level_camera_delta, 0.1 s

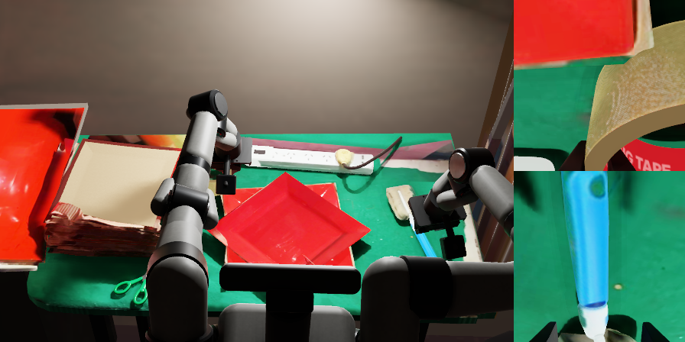R 351 1167 1035, -5 96 27, -97 1 -22, 37. L -62 1183 1224, 0 96 29, -100 -1 3, 9. Camera 1227, 0 70 72, 100 0 0

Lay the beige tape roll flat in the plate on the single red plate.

R500500500500500500502 L502481496501504500491
